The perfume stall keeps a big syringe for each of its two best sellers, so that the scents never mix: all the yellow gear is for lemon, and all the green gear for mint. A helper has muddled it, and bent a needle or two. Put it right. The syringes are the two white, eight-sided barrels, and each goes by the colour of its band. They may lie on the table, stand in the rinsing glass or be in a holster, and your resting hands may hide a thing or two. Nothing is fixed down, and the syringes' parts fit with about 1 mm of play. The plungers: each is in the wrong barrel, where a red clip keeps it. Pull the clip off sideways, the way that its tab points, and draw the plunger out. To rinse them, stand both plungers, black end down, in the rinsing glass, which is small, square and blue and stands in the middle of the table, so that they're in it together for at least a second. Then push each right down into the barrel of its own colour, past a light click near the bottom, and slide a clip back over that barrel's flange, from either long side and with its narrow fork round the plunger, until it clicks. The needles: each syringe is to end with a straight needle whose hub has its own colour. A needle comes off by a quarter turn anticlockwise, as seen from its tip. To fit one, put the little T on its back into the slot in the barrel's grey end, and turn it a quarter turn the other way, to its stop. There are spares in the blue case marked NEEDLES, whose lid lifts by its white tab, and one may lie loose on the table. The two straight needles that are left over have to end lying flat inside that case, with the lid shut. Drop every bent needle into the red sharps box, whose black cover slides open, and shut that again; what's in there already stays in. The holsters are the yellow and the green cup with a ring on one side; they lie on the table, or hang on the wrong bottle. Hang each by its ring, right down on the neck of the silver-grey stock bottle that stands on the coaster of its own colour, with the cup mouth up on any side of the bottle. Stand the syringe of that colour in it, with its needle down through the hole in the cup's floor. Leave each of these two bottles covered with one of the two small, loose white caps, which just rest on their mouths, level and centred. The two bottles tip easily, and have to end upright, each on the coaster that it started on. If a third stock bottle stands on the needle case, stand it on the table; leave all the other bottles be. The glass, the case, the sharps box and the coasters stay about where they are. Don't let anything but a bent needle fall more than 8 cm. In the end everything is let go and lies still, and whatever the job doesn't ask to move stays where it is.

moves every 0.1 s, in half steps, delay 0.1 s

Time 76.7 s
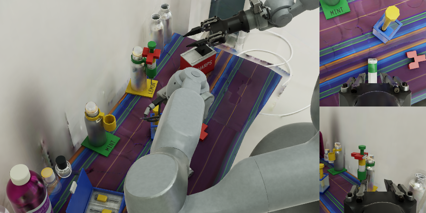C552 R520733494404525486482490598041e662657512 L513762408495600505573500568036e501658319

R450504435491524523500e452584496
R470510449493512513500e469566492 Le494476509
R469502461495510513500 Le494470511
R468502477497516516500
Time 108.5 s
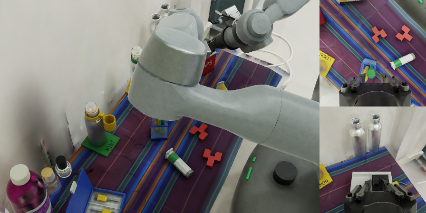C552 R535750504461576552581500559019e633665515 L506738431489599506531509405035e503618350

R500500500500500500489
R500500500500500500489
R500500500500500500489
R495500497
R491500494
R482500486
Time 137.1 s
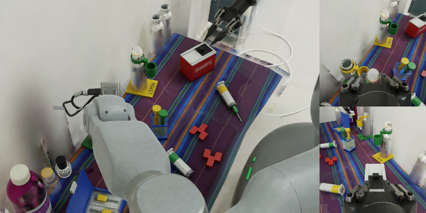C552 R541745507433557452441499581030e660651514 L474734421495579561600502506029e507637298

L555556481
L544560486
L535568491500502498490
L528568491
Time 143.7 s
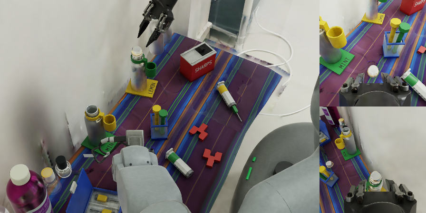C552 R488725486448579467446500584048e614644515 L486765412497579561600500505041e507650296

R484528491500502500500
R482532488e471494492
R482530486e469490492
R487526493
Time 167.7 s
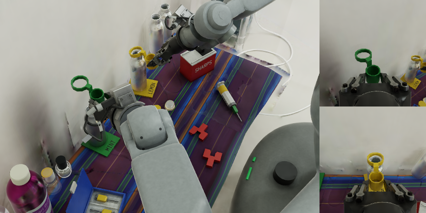C552 R494739478445578530548500588034e607672509 L461708418454553571584500554034e521655277

R506512499504498509490
R504514499506500511490
R502514498508500512490
R502516498506500511490
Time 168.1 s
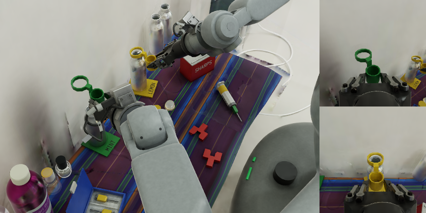C552 R494740478439572533548500588034e610674509 L461708418454553571584500554034e521655277

R502514500506500511490
R504510501503500505490
R502510498503498505490
R498508502506498509490
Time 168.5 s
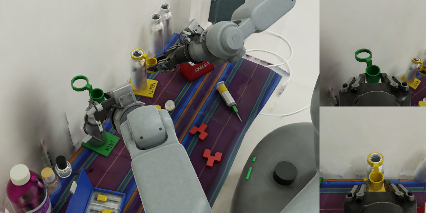C552 R493742478434566535548501588034e611676508 L461708418454553571584500554034e521655277

R504510501505500507490
R504510499503500505490
R500506500503500507490
R502508500
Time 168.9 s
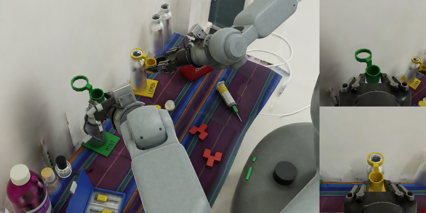C552 R493743478430561537547501588034e612678508 L461708418454553571584500554034e521655277

R502506500
hold
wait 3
R502502500 L500514502496502497490
R502504500 L501526504495504493490
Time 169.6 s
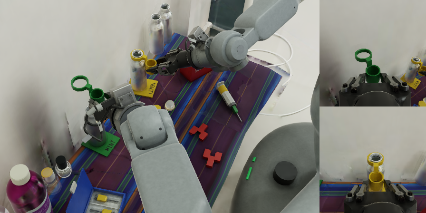C552 R493744478430560537547501588034e612679508 L461708418455554571584500554034e520655278

R502506500 L502548511491508486490
R500510502 L502568513487512483490
R500508500 L498546508492508488490
R500508500 L497548505490506488490
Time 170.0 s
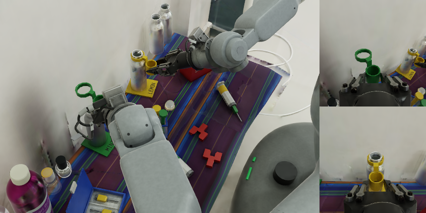C552 R493745478430560537547501588034e613679508 L462718420465562570587495548034e517657282

R500506498 L502562513487510483490
R500508498 L502562513489510485490
R500504498500500498515 L494558507489506485490
R498502498500500498515 L498558508487508485490e471490543
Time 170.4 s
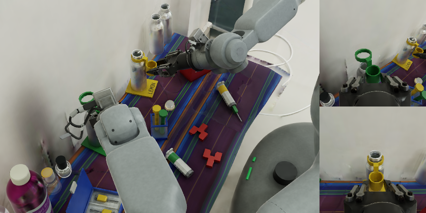C552 R493746478430561537547500588035e613679508 L463729422476570567590490543034e513658288

R498500498500500500514 L498538508492506490490e477480534
R503496496500500500506 L494516499
R507492493 L496504499
R518484489
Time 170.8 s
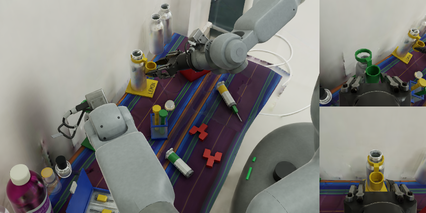C552 R493746478430561538547500588048e613679507 L462735422482575564590487541034e510656293

R523480488 Le493476505
R522478490 Le493470507
R511486494
R509488496
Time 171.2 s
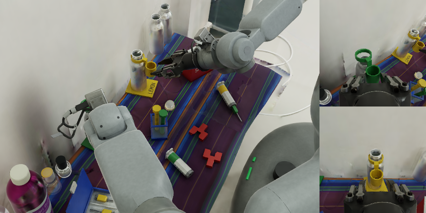C552 R497744476430561537547500588048e614678508 L462735423482575564590487541034e509653294

R511488496
R511486494 Le495480505
R509488498 Le494474507
R507488497
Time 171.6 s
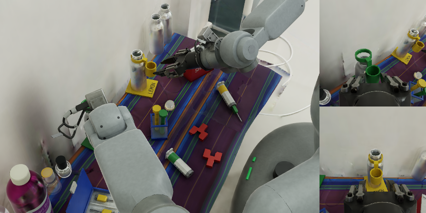C552 R499742475430561537547500588048e615678509 L462735423482574564590487541034e508651294

R507490497
R507490497
R507490497
R504492499 Le497482505
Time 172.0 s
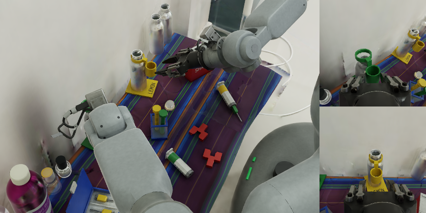C552 R501741474430561537547500588049e615678509 L462735423482575564590487541034e508649295

R500494500 Le497482505
R500496502
R500498502
hold
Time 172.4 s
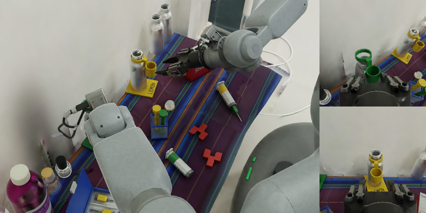C552 R501740474430561537547500588049e616678509 L463735423482575564590487541034e507647295

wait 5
L502502500
L502504500500500498490
L502508500
L502512500499500496490
L504516499500500498490e496488509
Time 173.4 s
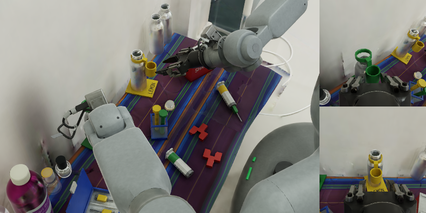C552 R501740474430561537547500588049e616677509 L463736423483575564590486541034e507647296

L503516496e497486505
L506514493501500504490
L509508498505502507490
L507512495507502507490
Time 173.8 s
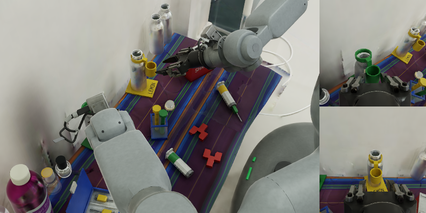C552 R501740474430561538547500588049e616677509 L463738423482573566590486540034e507646296

L505514495507500507490
L502514498506500509490
L502514500508500512490
L502514498508500512490
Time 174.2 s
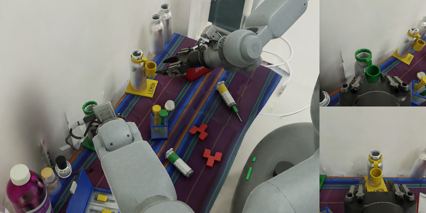C552 R501740474430561538547500588049e616677509 L463740423477568570591490540034e508648294

L503516496508500512490
L500514500508500510490
L500516500506500509490
L498514498504500509490
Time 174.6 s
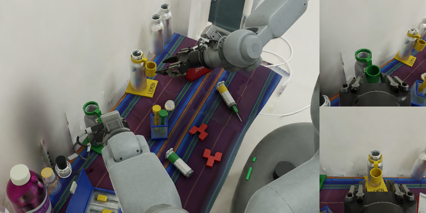C552 R501740474430561537547500588049e616677509 L463742423472561574592495539034e509651293

L500512498505500507490
L500508498
L498506498
hold
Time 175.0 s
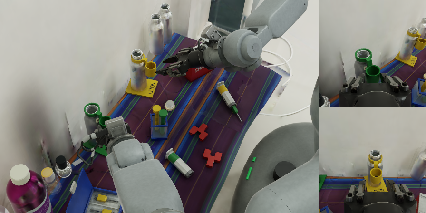C552 R501740474430561537547500588049e616677509 L463743423470558576592498539034e509652293

hold
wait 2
R505506497500496498500 L500502500
R507512493500490498500 L500506500502500500490
R515528489501482494500 L500510500
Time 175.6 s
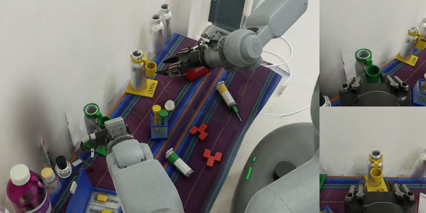C552 R501740473430561536546500589049e617677509 L462744423469558576592498539034e509652293

R523540486502476492500 L500516498504500501490
R530548482502472490500 L502510500504500501516
R535554480501470486500 L503508496500500498516
R535556480499470484500 L501496494500500500514
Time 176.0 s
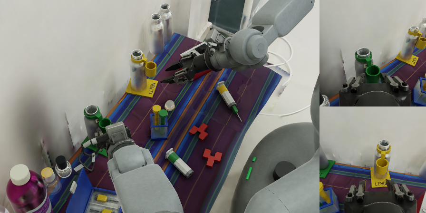C552 R505747469427565523529498596049e623675511 L463746423469556577592497539039e509654293

R529552486499472485500e531492506 L502494490
R519534496500484490500e522500502 L504496493
R517530497498488489500 L509490487
R513526488498484489500 L510486480
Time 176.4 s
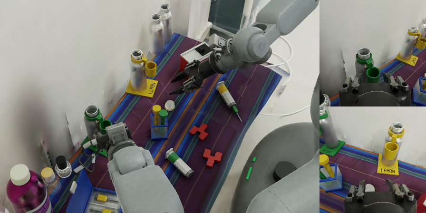C552 R510756465431572510512497599049e628673513 L463745422469556577592497539048e510653291

R515530495498486489500 L509486475
R513524497500490492500 L509490486
R510518500499492494500 L509490487
R509516496499492496500 L511492488
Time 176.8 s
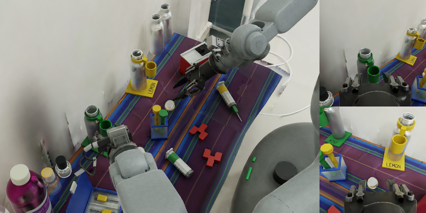C552 R512760463435576503503499600049e628671513 L464742419469556577592498539048e512652288

R508514500501494496500 L509494486
R508514500499496496500 L508494489
R506512499499496496500 L506494491
R506512499501496496500 L508494491
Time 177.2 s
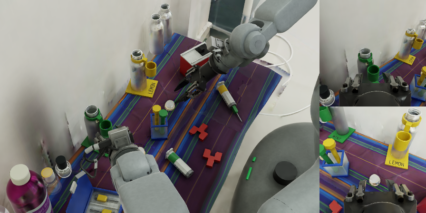C552 R513762462436577499499500600049e628671513 L465741416469556577592498539048e514651285

R507512497501496496500 L506494489
R505510497499496496500 L506496491
R502506498e491488502 L505498495
R500504500e491490502 L504500499
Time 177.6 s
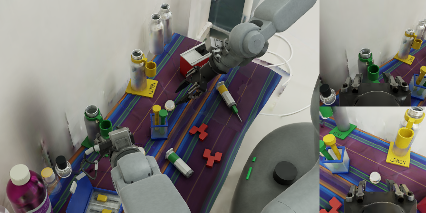C552 R514763462438579498497500600049e628670514 L465739415469556577592498539048e515650284

R502506498
R503506495
R501504496
R501504496
R503504496
R503504496
R503504496
R503504496
R503504496
R500504498
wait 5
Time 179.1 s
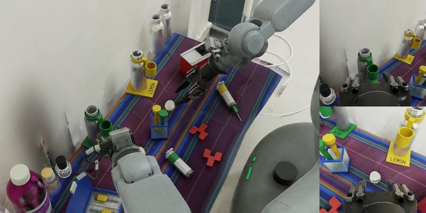C552 R514764462439579497496500600049e627669514 L466739415469556577592498539048e515650283

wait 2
R496504499
R492510498
R486520499
R480526498
R478530498
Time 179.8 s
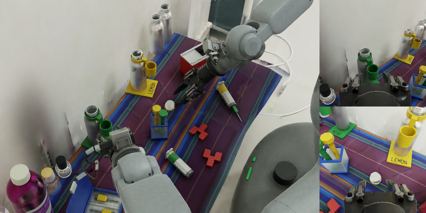C552 R512767462439579497496500600049e625671513 L466739415469556577592498539048e515650283

R478528498
R484524499
R488516500
R494508501502500500460
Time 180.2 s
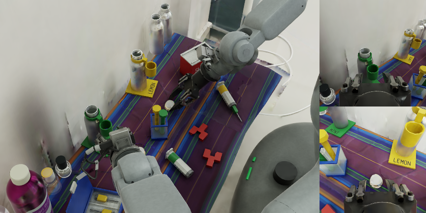C552 R509771462439579497496500600049e621673512 L466739415469556577592498539048e515650283

R496502501502500500460
R500502500500500500461
R500500500500500500472
R500500502500500500472
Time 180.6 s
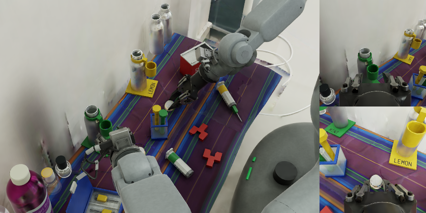C552 R508772462438579498496500600029e620674511 L466739415469556577592498539048e515650283

R502500502500500500472
R502490502
R502480502
R496452507500496502490
R491428513499492504490
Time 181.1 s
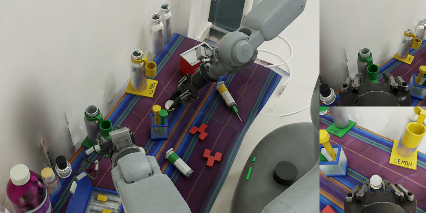C552 R508770461439579497495500600029e621672512 L466739415469556577592498539048e515650283

R485404525501484506490
R483396531500476508490
R479390545502472509490
R479392551501472506490
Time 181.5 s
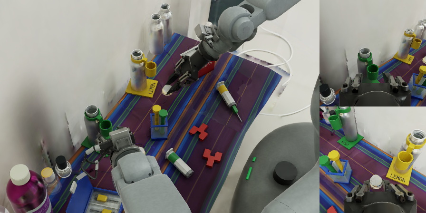C552 R506752464437577487479500598029e626663515 L466739415469556577592498539048e515650283

R471396562501474504490
R467400571504474503490
R461418580504476499490e481440504
R458436587505478495490e461442500
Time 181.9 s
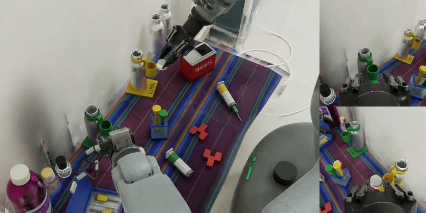C552 R501732473440575473458500591029e629653517 L466739415469556577592498539048e515650283

R468472567503486495490
R477494544503494496490
R489504524
R488498518500496498490e480476498
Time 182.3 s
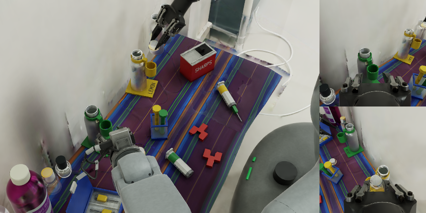C552 R495727484446578469450499586029e623646517 L466739415469556577592498539048e515650283

R491498514e480472496
R495502515
R498504512500498498490
R494498511
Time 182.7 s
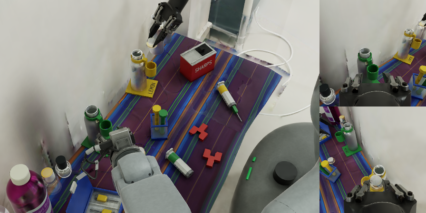C552 R494727487447578468448500585029e620642516 L466739415469556577592498539048e515650283

R491498513502498498490
R494498507e484478497
R495496503e490478498
hold
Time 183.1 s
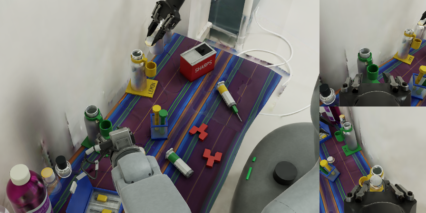C552 R493727488448579467447500585029e618640516 L466739415469556577592498539048e515650283

hold
hold
hold
hold
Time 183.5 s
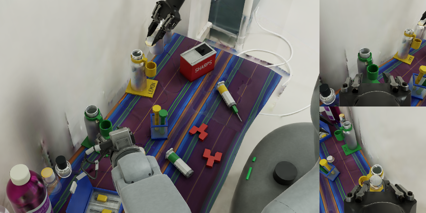C552 R493727488448579468447500585029e618639516 L466739415469556577592498539048e515650283

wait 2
R495500497
R491502496
R480504488
R473506484
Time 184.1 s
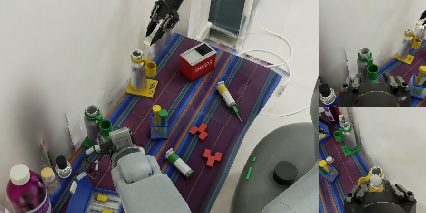C552 R492727488448579468447500585029e616639515 L466739415469556577592498539048e515650283

R468506479
R469506481e462488488
R478504485e471484490
R485510493
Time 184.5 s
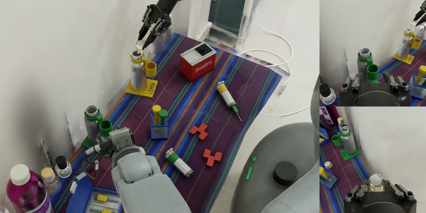C552 R486728484448579467447500585029e610639514 L466739415469556577592498539048e515650283

R487514493
R489514492
R495512495
R496512497e489490496
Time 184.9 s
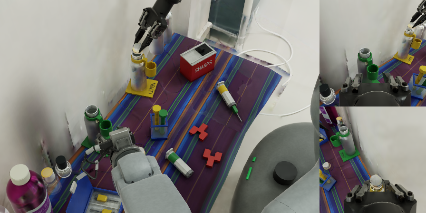C552 R483730483448579468447500585029e607638513 L466739415469556577592498539048e515650283

R498512500e489488496
R502514500
R502514500
R500512500
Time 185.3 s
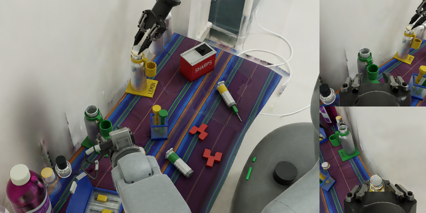C552 R483732483448579468447500585029e605637512 L466739415469556577592498539048e515650283

R502510500
R502506500
R502504498e496492497
R502504498e496492497
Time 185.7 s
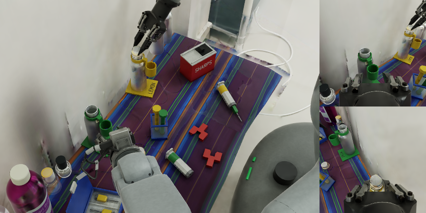C552 R482732483448579468447500585029e605638512 L466739415469556577592498539048e515650283

R504504501
R504504501
R504504499
R504504499
R504504501
R504504501
R504504501
R504504499
R504504499
R504504501
R504504501498500500514 L509510498500498500500
R504504501498500500513 L517518497500494502500
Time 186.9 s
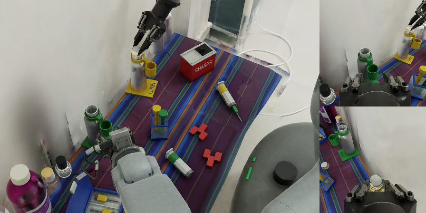C552 R482732483448579467447500585030e604637512 L466739415469556577592498539048e515650283

R506500501500500500511 L538538495498488502500
R505492505 L551550498500486502500
R504492503 L546536503500494500500
R509488506e506482499 L543536501498490500500
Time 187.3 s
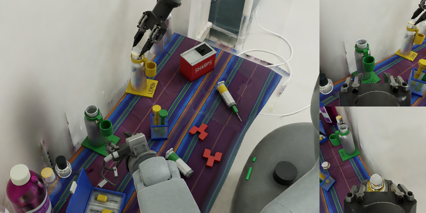C552 R483732483448579467447500585040e605636512 L472746414461556574588500547048e515654284

R514482509e510478500 L539542498500484502500
R514482511 L557550499500488498500e497542514
R514484509 L550546496498486498500e499544514
R515482507 L541538500500484498500
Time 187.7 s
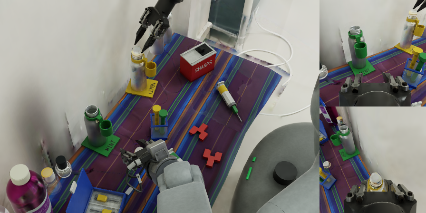C552 R485729485448579467447500585040e607633512 L479755412454556568583501556048e514659287

R513480509 L542534504500488498500
R511486506 L533528500500490498500
R507492504 L526522501500492498500
R504498503e498486498 L522520500498494498500
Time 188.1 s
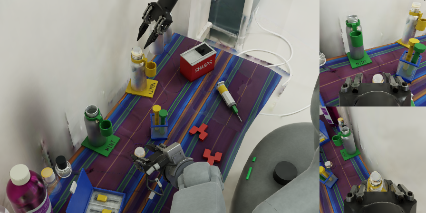C552 R487726486448579467447500585040e609632513 L486761412448557564578500563048e513665291

Re495484495 L518516500498494498500
L514512501
L512510500500496500500
L508510500
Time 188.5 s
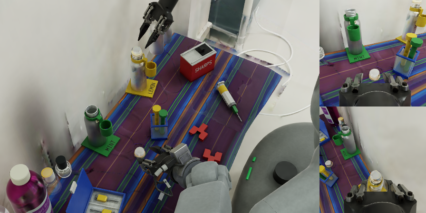C552 R488727486448579467447500585040e609630512 L489764412446557562575500566048e513668293

R498496500 L512510500500496498500
L508510500
L508508502500496498500
Re495490497 L504504501
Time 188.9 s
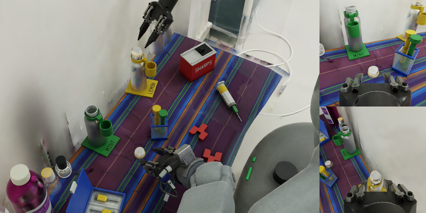C552 R487726486448579467447500585040e609630512 L490766412445558560574500568048e512670294

Re495490497 Le505510497
Le505508495
hold
hold
